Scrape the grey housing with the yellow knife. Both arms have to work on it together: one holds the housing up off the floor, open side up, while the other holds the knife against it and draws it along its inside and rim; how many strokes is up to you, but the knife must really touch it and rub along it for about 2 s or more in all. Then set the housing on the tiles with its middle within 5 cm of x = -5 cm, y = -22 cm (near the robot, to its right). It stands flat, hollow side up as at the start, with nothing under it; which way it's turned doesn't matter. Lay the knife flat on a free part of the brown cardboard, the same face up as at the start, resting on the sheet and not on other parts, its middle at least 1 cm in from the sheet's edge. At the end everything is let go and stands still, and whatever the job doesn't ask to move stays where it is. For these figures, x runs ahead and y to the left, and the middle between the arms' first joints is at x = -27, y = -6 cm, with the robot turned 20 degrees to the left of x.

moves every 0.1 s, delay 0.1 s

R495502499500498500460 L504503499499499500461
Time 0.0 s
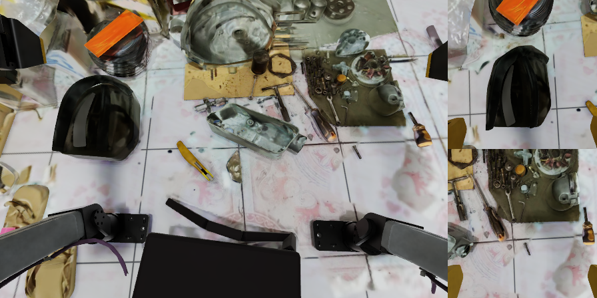C573 R592567304502591542600500496093 L414563310503587550600499497093

R490505499500496500460 L508505497499497500461
R477511497500490500471 L517513493498493499480
R466515495500485500492 L525519489497489499500
R473509495502487499500 L519512490499490499500
R472506495504486499500 L518510490501486499500
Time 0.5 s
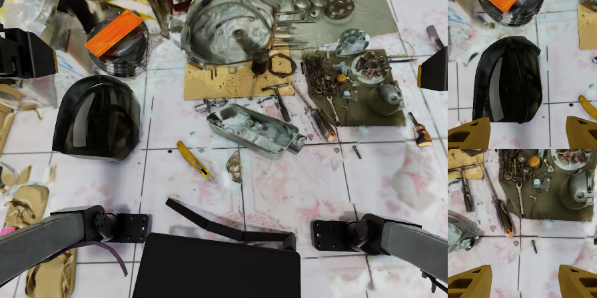C573 R585573303497592538600501506047 L421568308503589545600497498055

R470507496505485499500 L520512490501483499500
R467510496504484500500 L524516489499484499500
R464511496503482500500 L526517489499482499500
R464511497504482500500 L524518489499479499500
R464511497504483500500 L522519489499480499500
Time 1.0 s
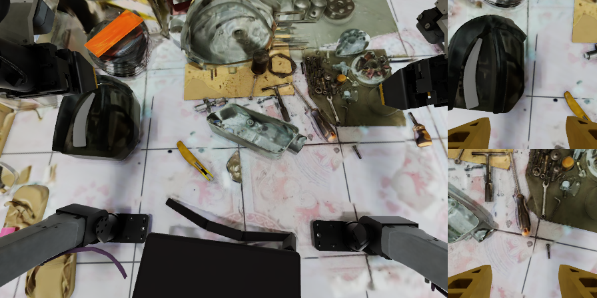C573 R572578301490592537597500526047 L433575304499592540599496510055

R463511496504483501500 L522519489499479499500
R463511496504483501500 L523521489499478500500
R466510497504484501500 L523521490499480500500
R465511497504483501500 L523524490497479500500
R464511497504482501500 L523525490497478500500
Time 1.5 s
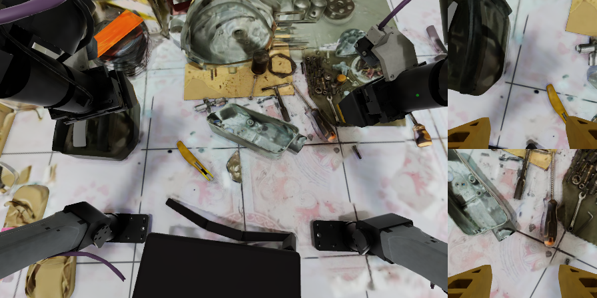C573 R556586299481592534587500549047 L447584298494594534596495529055

R465511497503483501500 L523523490497480500500
R463513497503483502500 L524525488497480501500
R462515498502482502500 L525525488497480501500
R463517498501483501500 L523524488498481501500
R461518498501482501500 L523526488497481501500
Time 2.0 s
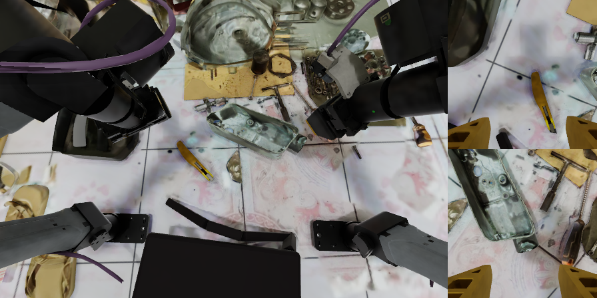C573 R544590297475592531576499565047 L459592294490596528589496545055

R459518497501481502500 L523528487497481501500
R462517497501482502500 L522527488497483501500
R462521497500482502500 L519531488497485501500
R463524497500482502500 L516534488497486501500
R463526496500483502500 L514535488496488500500
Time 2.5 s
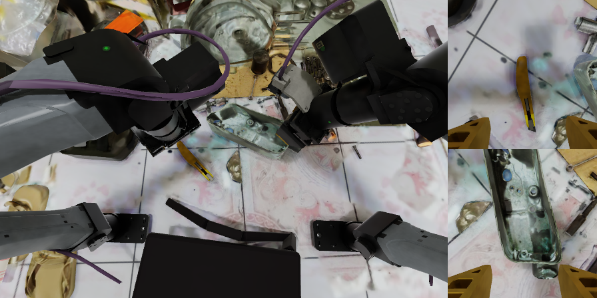C573 R528599295469592524558499581047 L470604291487596523579497561055

R473519497500487503500 L510527490496491500500
R481518498501491503500 L505524492497494500500
R487518499501493503500 L502521492497496501500
R489520498500494502500 L500523491497497502500
R489519498499495502500 L499521492497498502500
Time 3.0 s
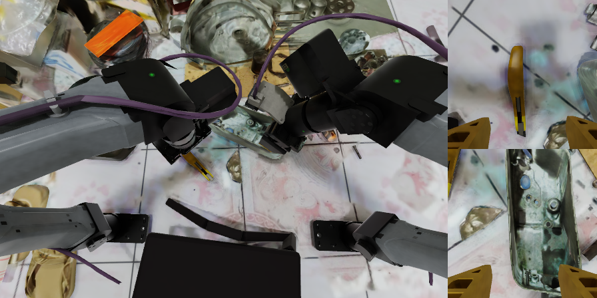C573 R522607294467592521550499587047 L474612290487597521574496567055

R490516499500495502500 L498519492497499502500
R491513498500495502500 L498515493497499502500
R492512497500496502500 L498514493497499503500
R492512497499496502500 L497514492497499503500
R492512497499496502500 L496515491496500504500
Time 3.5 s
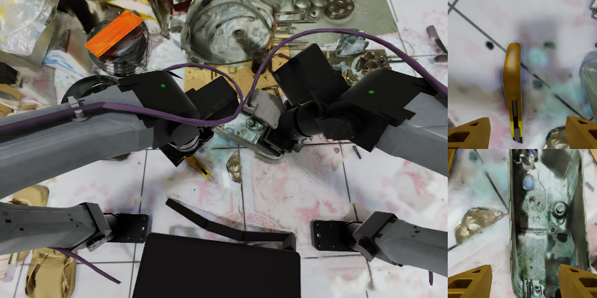C573 R521611294466592521548498588047 L475616290488597521573495568055

R493512497499496502500 L495514491496500504500
R494509496499496502500 L496512491496500504500
R495506496499496501500 L495509491496500503500
R495504496499497501500 L495507491496500503500
R495504496498497501500 L494506491496500504500
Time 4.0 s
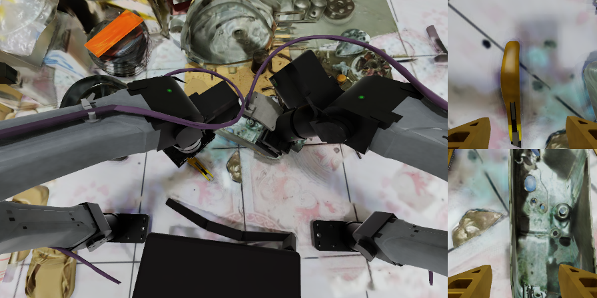C573 R520614295465591521547498588047 L476619290488597521573495568055

R496504496498497501500 L493506491496500504500
R496504496498497501500 L493506491496500504500
R497503496 L493505491497500504500
R498502497 L494504492497500503500
R499502498 L495502494498500503500
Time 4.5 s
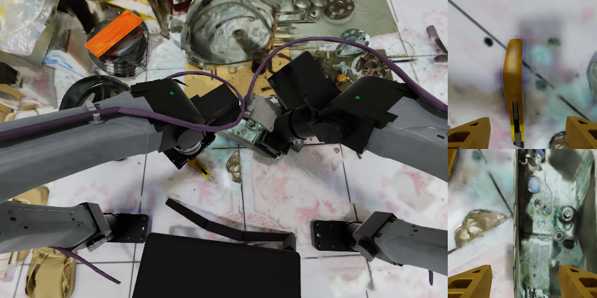C573 R519614294464591519545499589047 L475620289487597520573496568055

L495500496498500503500
L496500497
L497499498
L499499500
hold
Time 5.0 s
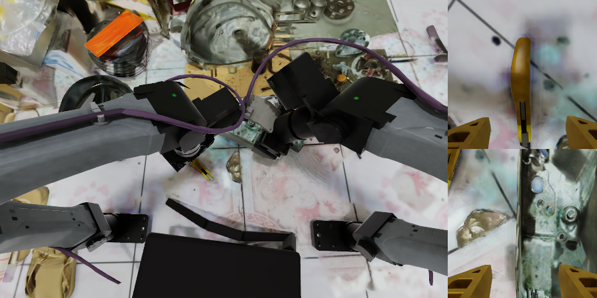C573 R519615294464591518545500590047 L474621287484597517573500568055

hold
L501499501
L501498501
L501499501
L501499502
L501499501
L501499501
L501499501
R500503498 L499504503
R500506496 L496510504
R499513494500499500500 L490523506
R498517495 L486534508501501499500
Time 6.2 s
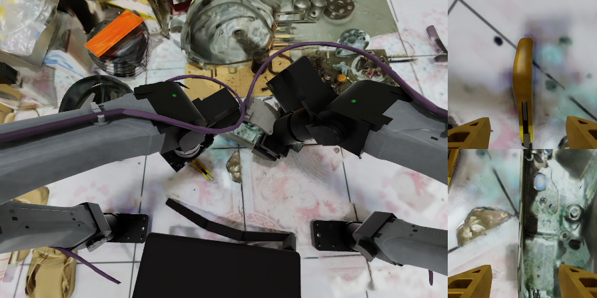C573 R519616292464592517544500590047 L473622287483597517573501568055

R497514498 L488532510
R497516501 L496528512503502497500
R496516504 L503525513503502496500
R497517504 L503525511503502496500
R497511504 L501519510503501497500
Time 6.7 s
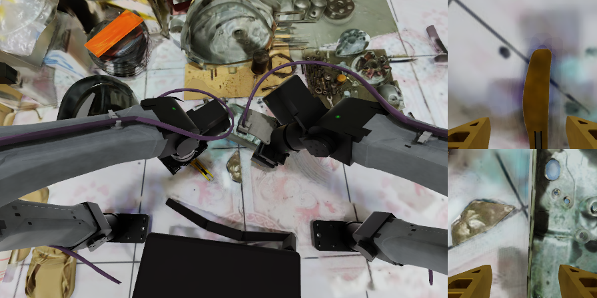C573 R519625290465592516542501591047 L469632287482597516574503568055

R497507505503501502500 L501516508503501497500
R496506505503501502500 L502514508503501497500
R497507504 L501515507502501498500
R498508504 L500515506
R499507504 L500514506
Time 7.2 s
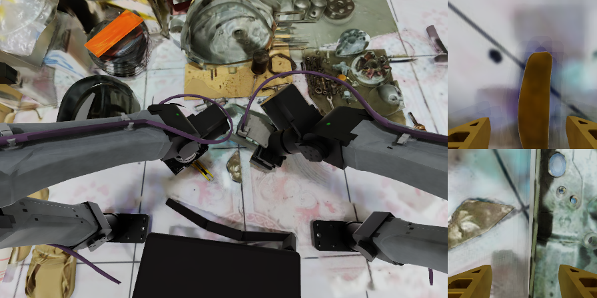C573 R519629290464592516542500591047 L469638288483597516574501567055

R499507504 L500514506
R499507503 L499514505
R499504504 L499511505
R499501504 L499507505
R499499504 L499505506
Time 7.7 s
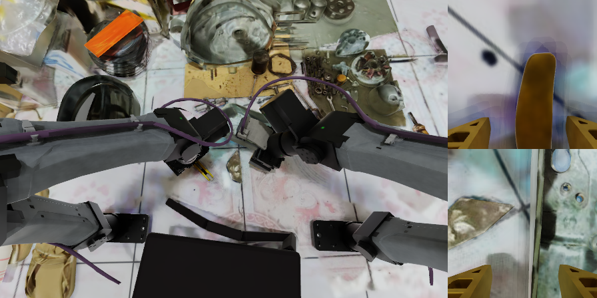C573 R519632290464592517542500591047 L469640288483597517574501567055

R499499503 L499505505
R500499502 L499505505
R500499502 L498504505
L498504504
L499502503
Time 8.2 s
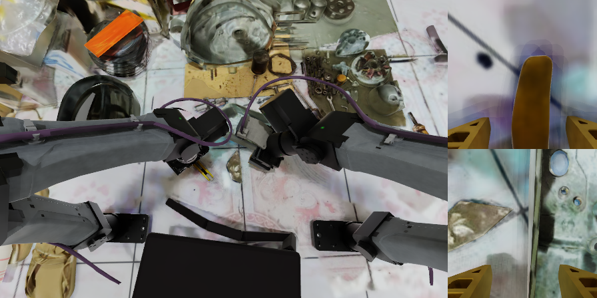C573 R518632291463591517542500591047 L469641289484597517574500567055

L499502502
L499502502
L499503502
L499503502
L499502502
L499502502
L499503502
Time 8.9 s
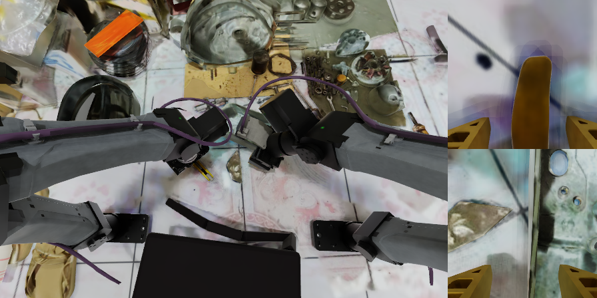C573 R518632291463591517543500590047 L469641289484597517575500567055

L499503502
L499502502
R500500500500500500460 L499502502501500499460
R500500501500500500460 L499503502501500499460
R500500501500500500474 L497502500500500500463
L496502499500500501474
L496502499500500501474
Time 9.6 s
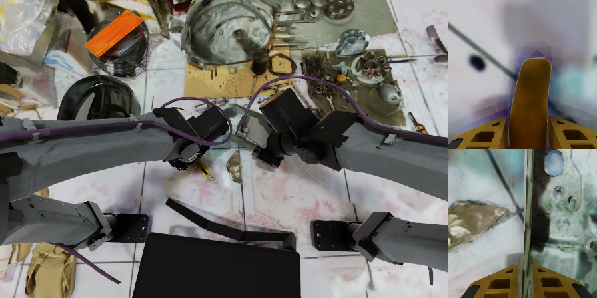C573 R518632291464591519543499590005 L470641290486597518575498567026

L496502499500499501474
L496502499
R500495499 L496496499
R500489499 L496490499
R500477498 L496472499
R501464496 L496454499
R507455487 L502434503503505497490
R511448480502498502497 L511422509507509493490
R514448474504497505497 L513429510509514491490
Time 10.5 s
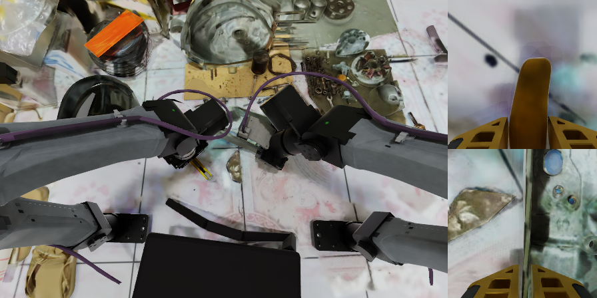C573 R523628286469594512544503590005 L471629291489597521576495564026

R513452473507497506497 L512441509509518491490
R507465482506498506497 L507462505506514495490
R505478485505498505497 L510465507507515493490
R505486489503499504497 L516462511509517490490
R502487493504499504497 L521455514512520486490
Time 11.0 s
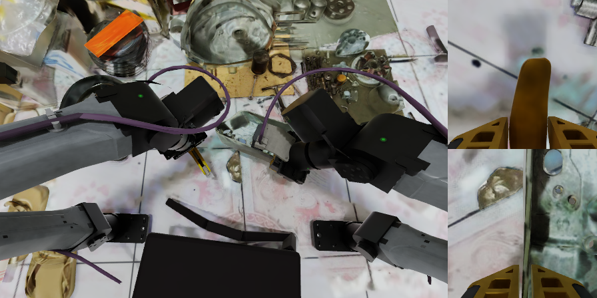C573 R528619278468594512541502591005 L473618293499596528586487549026

R498484499505499505497 L527450517514521482490
R493482504507499507497 L531449519515522481490
R492483506507499507497 L533450520516523480490
R492483506507499507497 L535448520516524479490
R492483506507499507497 L536445520517524478490
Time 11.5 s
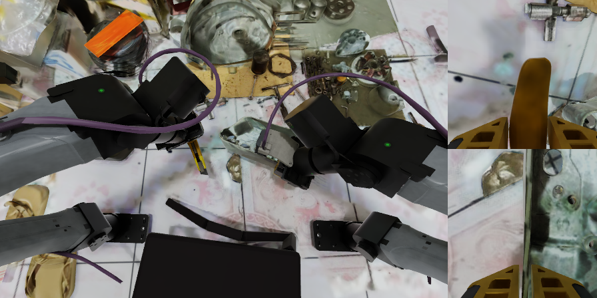C573 R529619276469594511541503591005 L478608297518592535592472526026

R493484506507499507497 L537443520517524478490
R493489505505500505497 L538441520518524477490
R494493505503500504497 L539438520518525476490
R494497505502500502497 L539435519519525475490
R495497505 L542434518520526475490
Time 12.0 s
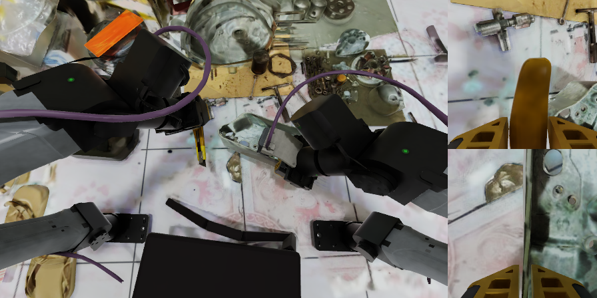C573 R528615276465592515541501591005 L484601303540584536590457501026

R496497505 L544433517521526475490
R497498504 L549436516522526474490
R498498503 L553439516521526474490
R498499502 L559448516521526475490
R499499501 L563454516520526476490
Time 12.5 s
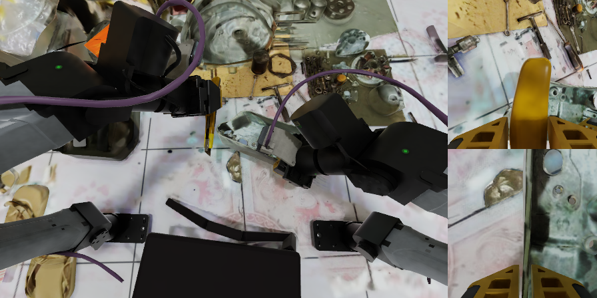C573 R528615277463592516541500591005 L496593307563570532577443472026

L552456513518520479490
L553454511518520478490
L557451510519520476490
L553452509518518478490
L556456506518520478490
